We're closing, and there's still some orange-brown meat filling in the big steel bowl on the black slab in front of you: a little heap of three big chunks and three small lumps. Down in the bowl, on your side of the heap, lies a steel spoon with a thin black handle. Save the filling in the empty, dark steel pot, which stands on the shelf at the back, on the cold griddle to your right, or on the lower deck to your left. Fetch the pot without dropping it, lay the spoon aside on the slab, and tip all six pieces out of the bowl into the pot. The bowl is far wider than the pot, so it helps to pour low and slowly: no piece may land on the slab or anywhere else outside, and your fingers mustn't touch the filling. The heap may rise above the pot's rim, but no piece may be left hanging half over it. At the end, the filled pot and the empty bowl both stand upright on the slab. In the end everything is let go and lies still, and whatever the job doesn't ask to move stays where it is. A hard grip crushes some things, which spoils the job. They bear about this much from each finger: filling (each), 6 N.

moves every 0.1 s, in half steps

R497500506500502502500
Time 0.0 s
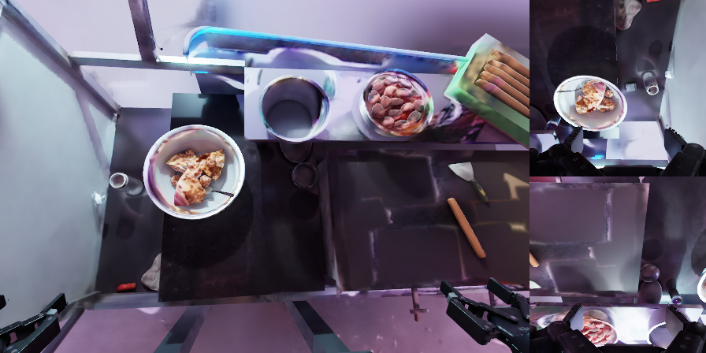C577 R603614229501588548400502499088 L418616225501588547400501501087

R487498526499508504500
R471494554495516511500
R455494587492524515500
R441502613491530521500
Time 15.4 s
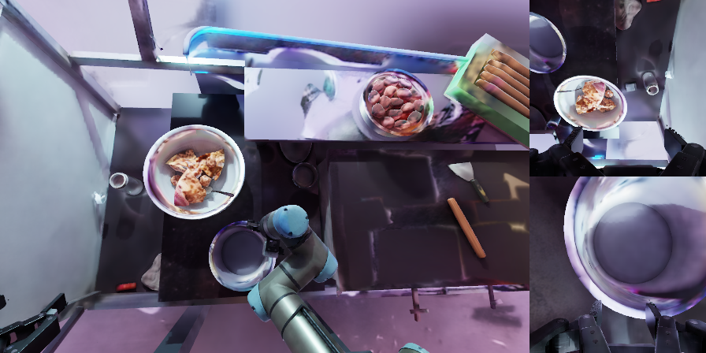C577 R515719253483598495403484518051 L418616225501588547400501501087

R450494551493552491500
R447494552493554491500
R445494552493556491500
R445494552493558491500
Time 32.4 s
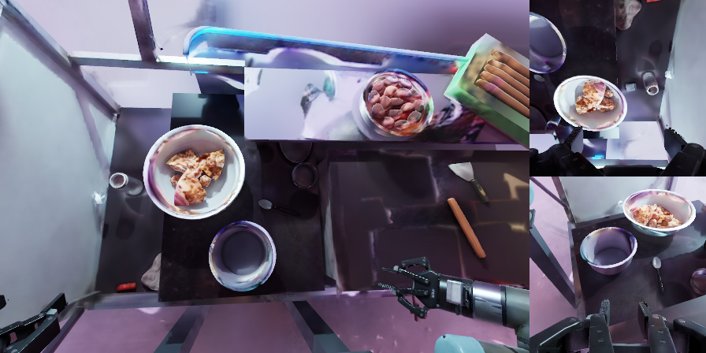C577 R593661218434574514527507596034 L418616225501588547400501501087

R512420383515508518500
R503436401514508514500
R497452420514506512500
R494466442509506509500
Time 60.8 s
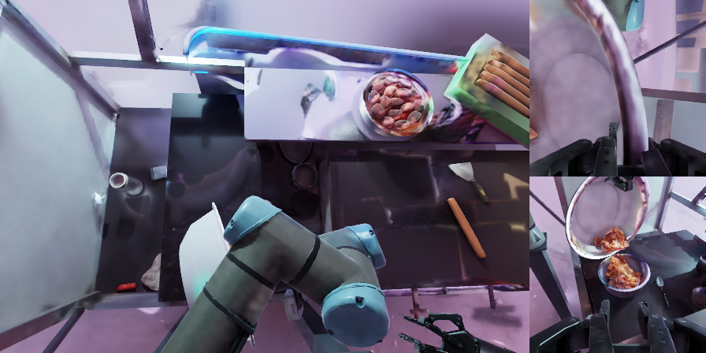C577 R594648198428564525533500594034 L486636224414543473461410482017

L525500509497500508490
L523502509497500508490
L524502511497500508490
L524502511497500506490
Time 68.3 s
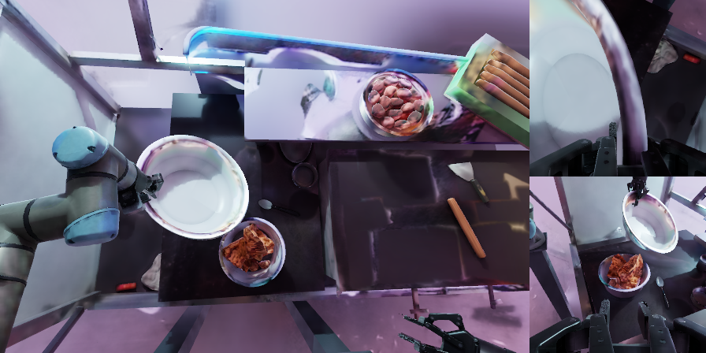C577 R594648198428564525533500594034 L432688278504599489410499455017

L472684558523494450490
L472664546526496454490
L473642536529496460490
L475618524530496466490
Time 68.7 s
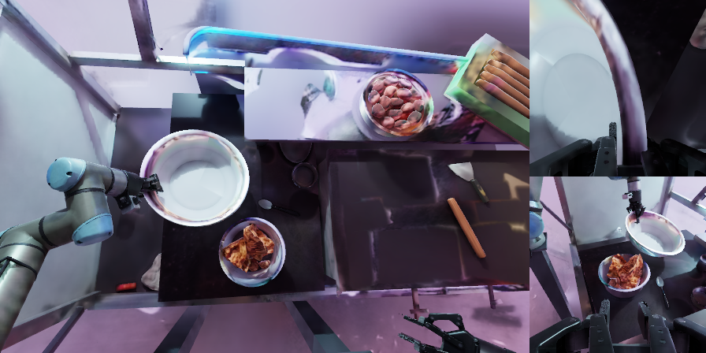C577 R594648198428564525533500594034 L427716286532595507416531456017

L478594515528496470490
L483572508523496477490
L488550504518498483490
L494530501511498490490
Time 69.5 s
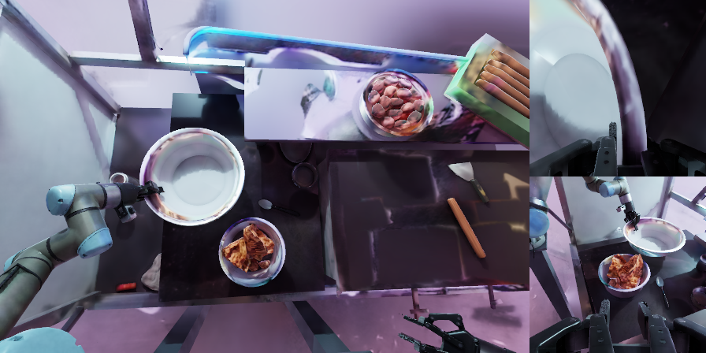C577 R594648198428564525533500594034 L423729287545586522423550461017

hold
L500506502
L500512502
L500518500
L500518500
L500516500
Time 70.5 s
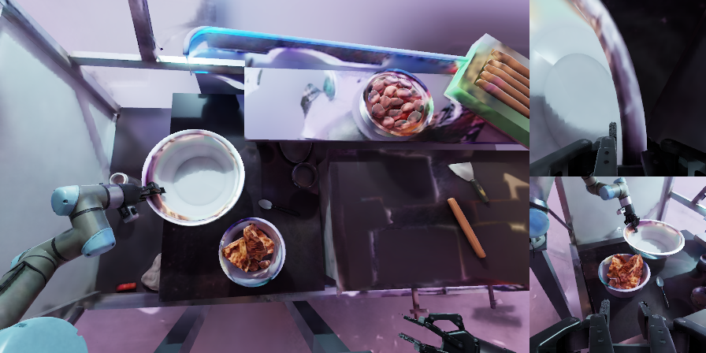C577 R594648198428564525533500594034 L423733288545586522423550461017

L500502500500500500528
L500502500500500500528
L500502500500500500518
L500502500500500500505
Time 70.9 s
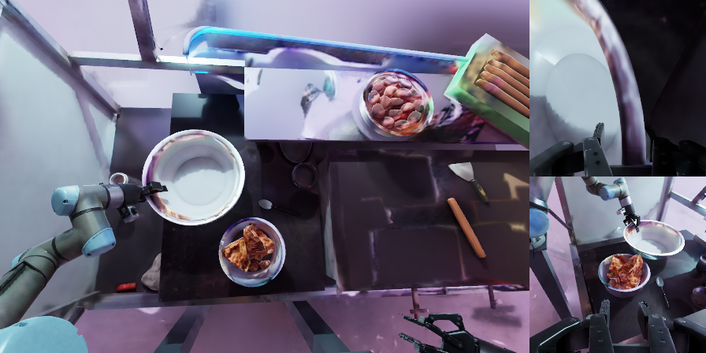C577 R594648198428564525533500594034 L423734288545586522423551461045

hold
hold
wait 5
L495490497499500504540
L489480495497500506540
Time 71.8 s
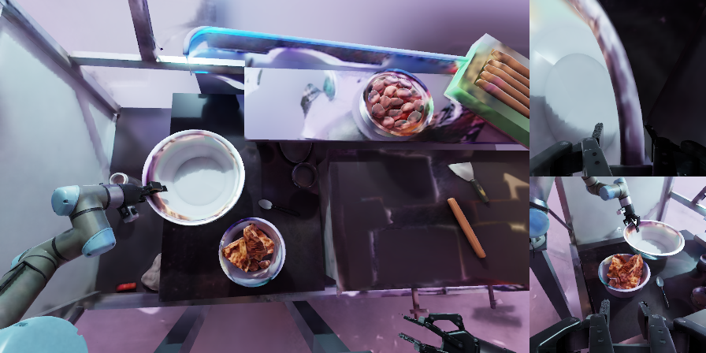C577 R594648198428564525533500594034 L423733287544587522423549460053

L487470492497500508540
L485468494497500506528
L485466494497500506515
L489478495
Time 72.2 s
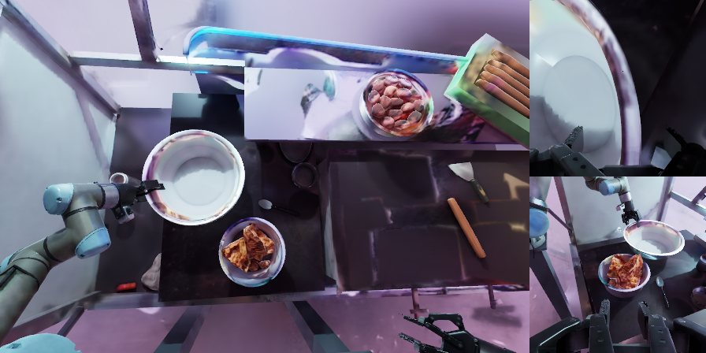C577 R594648198428564525533500594034 L420728286541589519421545459087

L494474499
L498472500
L498462500500500502500
L496464503
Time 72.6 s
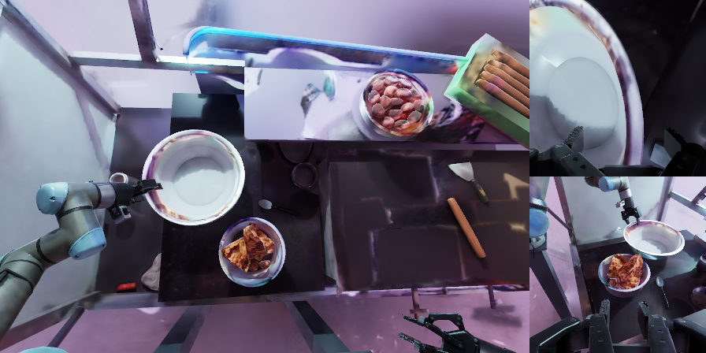C577 R594648198428564525533500594034 L420724285540590519420544459087

L496462503
L498464502
L498464500500500502500
L498466500
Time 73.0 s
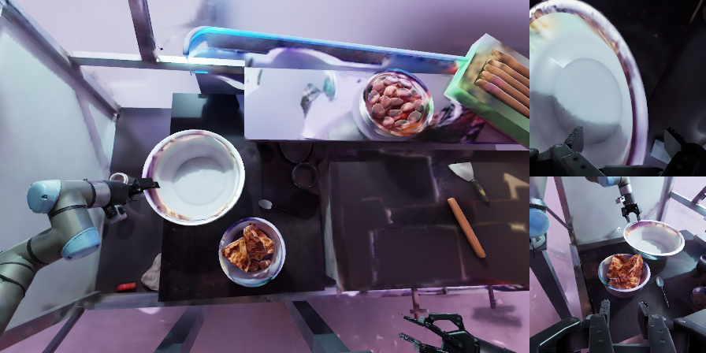C577 R594648198428564525533500594034 L419718285539590519420544459087

L500464500
L500462502
L500462502
L500462502
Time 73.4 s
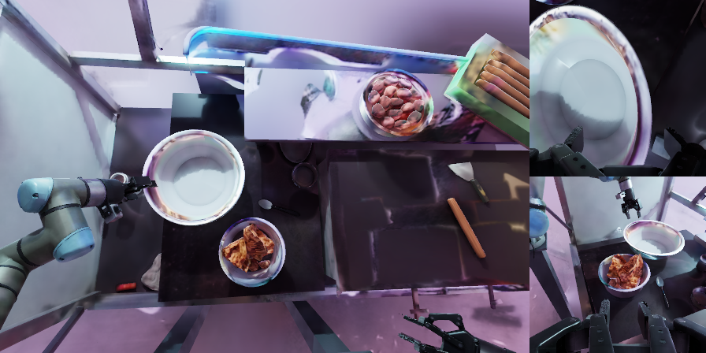C577 R594648198428564525533500594034 L419712285539590519420544459087

L500470502
L500482502
L500492502
L500496502
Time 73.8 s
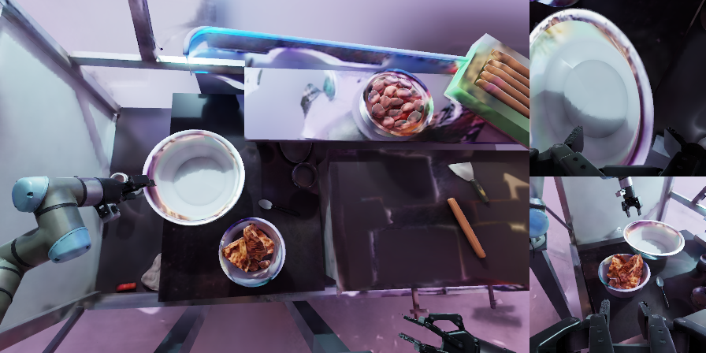C577 R594648198428564525533500594034 L419709285539590519420544459087

L500496502
L500496502
L502496500
hold
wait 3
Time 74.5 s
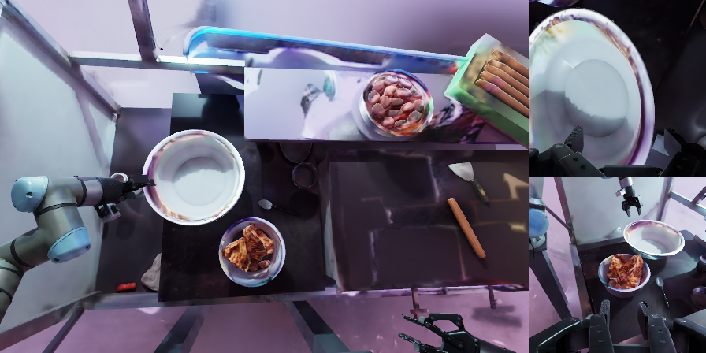C577 R594648198428564525533500594034 L419709286539590519420544459087

hold
hold
hold
hold
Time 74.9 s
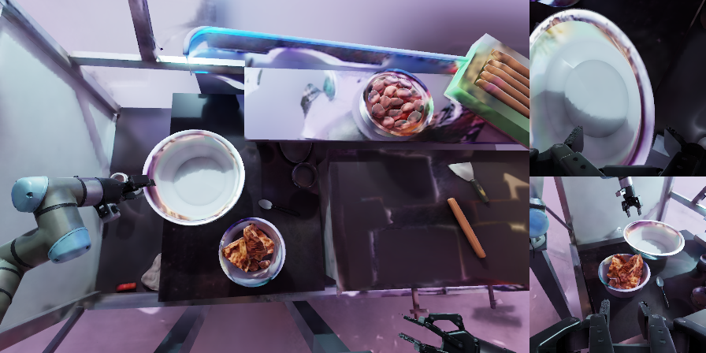C577 R594648198428564525533500594034 L419709285539590519420544459087

hold
hold
hold
hold
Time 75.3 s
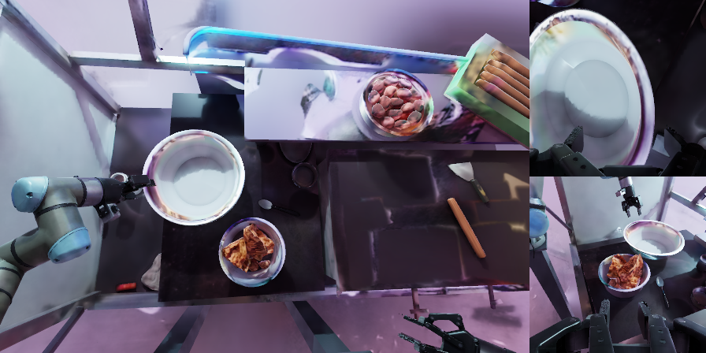C577 R594648198428564525533500594034 L419709285539590519420544459087

hold
hold
hold
hold
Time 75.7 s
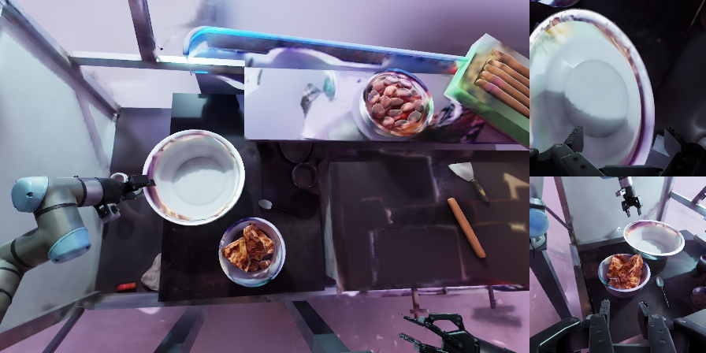C577 R594648198428564525533500594034 L419709285539590519420544459087

done
